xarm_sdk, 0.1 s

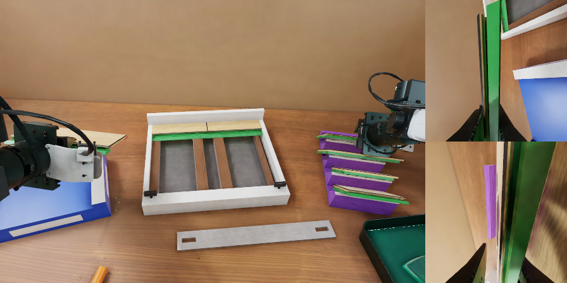R 550 -374 86, 68 2 -73, -73 9 -68, 26. L 346 272 218, 86 -10 -51, -50 7 -86, 12. Camera -19 8 590, 72 0 -69, 3 -100 3
right.set_servo_cartesian([549.9, -373.7, 85.5, -137.2, 4.5, -92.9])
right.set_gripper_position(233)
left.set_servo_cartesian([346.2, 272.2, 217.9, -120.6, 0.3, -96.9])
left.set_gripper_position(109)

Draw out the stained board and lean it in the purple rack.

right.set_servo_cartesian([532.9, -372.5, 97.7, -137.6, 4.8, -93.3])
right.set_gripper_position(237)
left.set_servo_cartesian([346.1, 272.1, 217.6, -120.6, 0.3, -96.9])
left.set_gripper_position(0)
